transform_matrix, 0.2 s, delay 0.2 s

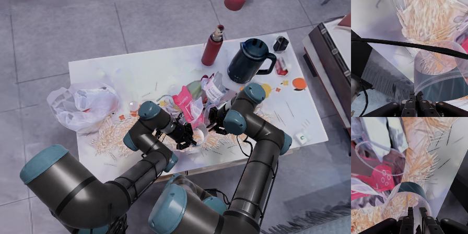R 343 -297 197, -9 33 -94, -96 -28 -1, 13. L 298 -216 148, -35 -62 -71, 87 -50 1, 4. Camera 83 0 1236, 30 -14 -94, -18 -98 9
right matrix: 0.268 -0.959 -0.089 0.343 -0.902 -0.282 0.326 -0.297 -0.338 -0.007 -0.941 0.197; gripper: 0.013
left matrix: 0.355 0.868 -0.349 0.298 0.611 -0.497 -0.616 -0.216 -0.708 0.006 -0.706 0.148; gripper: 0.004

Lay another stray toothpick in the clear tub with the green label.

right matrix: 0.678 -0.735 0.023 0.325 -0.735 -0.678 -0.011 -0.463 0.024 -0.009 -1.000 0.190
left matrix: 0.354 0.868 -0.349 0.298 0.612 -0.497 -0.616 -0.216 -0.708 0.005 -0.707 0.148; gripper: 0.000
